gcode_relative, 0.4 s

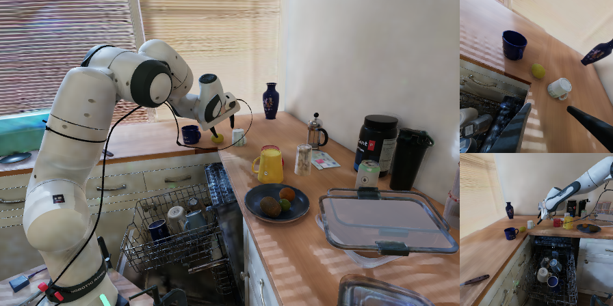R 782 80 126, 56 20 -80, 75 -53 39, 78. Camera -174 -577 517, 76 50 -40, 53 -84 -4

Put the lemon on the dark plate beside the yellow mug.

G91 G1 X32.7 Y47.9 Z-7.4 A-2.7 B-0.4 C10.6 S78.3
